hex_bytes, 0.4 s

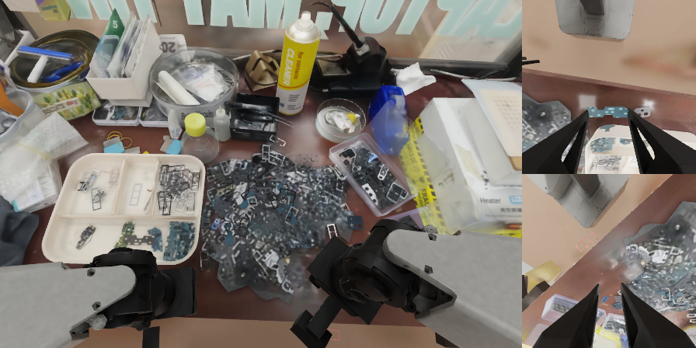R 141 495 51, 0 100 -1, -74 1 68, 33. L -130 542 33, 1 100 1, -99 1 -12, 59. Camera 586, 4 89 45, 100 -5 0

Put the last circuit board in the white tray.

72F8298077E581C927A0D77C85F76A7F48067F8702
